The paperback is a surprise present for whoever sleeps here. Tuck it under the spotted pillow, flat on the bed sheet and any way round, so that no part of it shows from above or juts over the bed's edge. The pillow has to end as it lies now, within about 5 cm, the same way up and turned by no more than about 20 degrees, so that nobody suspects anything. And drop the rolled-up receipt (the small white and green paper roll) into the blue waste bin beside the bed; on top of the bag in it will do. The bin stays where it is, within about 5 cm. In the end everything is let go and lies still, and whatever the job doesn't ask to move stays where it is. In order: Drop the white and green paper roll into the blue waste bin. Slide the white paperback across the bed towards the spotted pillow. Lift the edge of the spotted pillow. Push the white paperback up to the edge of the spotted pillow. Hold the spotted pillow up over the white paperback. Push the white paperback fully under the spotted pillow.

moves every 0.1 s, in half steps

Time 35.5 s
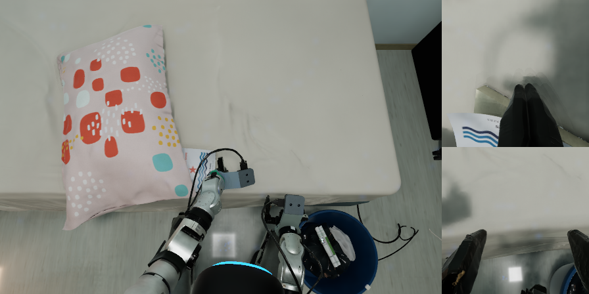C573 R546712280505560580599506490077e534677199 L501725304517585550515548413000e477665246

L491514493
L499498504
L503494508
L503492508
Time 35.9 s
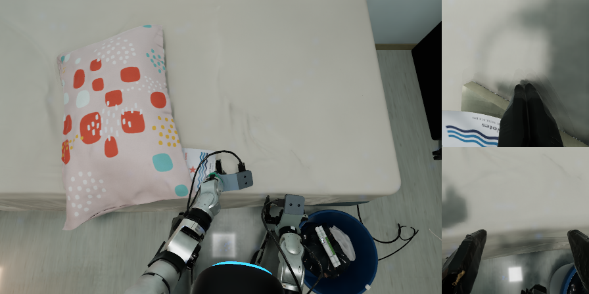C573 R546712280505560580599506490077e534677199 L500727303517586548516546413000e477665246

L503492508
L503494506
L501496504
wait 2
L489506508502494500500
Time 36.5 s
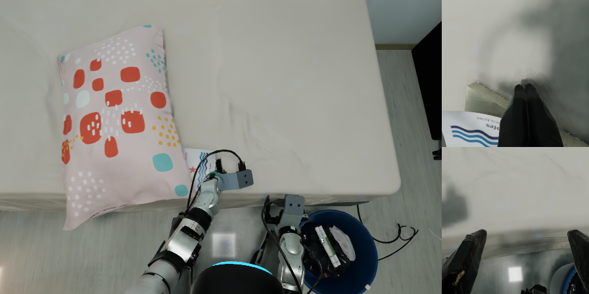C573 R546712280505560580599506490077e534677199 L501726304517585549516547413000e477664246

L475512512502490498500
L461516510499484496500
L454514505497480496500
L446506506499474494500
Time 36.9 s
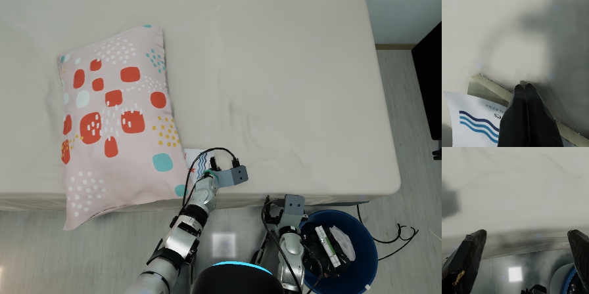C573 R546712280505560580599506490077e534677199 L496727306516584552524547415000e476664248

L432506506499468494500
L426506507499464496500
L428510503498466498500
L427514499496470501500
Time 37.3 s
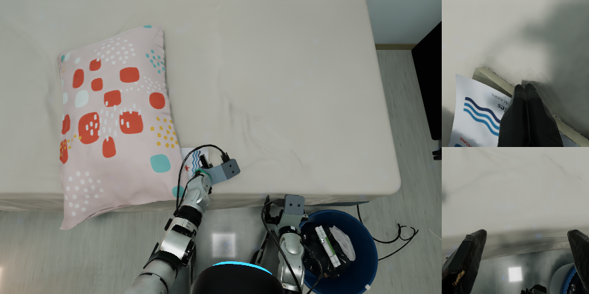C573 R546712280505560580599506490077e534677199 L491726309514582555538547420000e474665246

L438514493494478503500
L442518490494480503500
L444518488493480505500
L442520488493480505500
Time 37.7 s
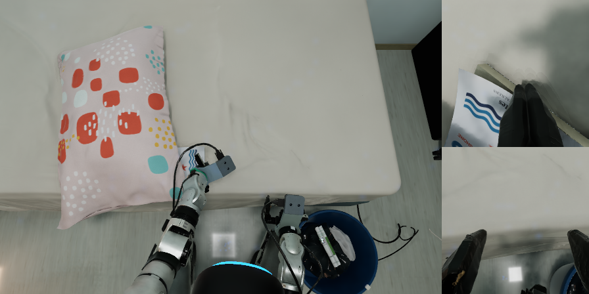C573 R546712280505560580599506490077e534677199 L487725310513581557545546424000e472666246

L437520487493480507500
L435520487493480507500
L435522485493480507500
L437524485491480507500
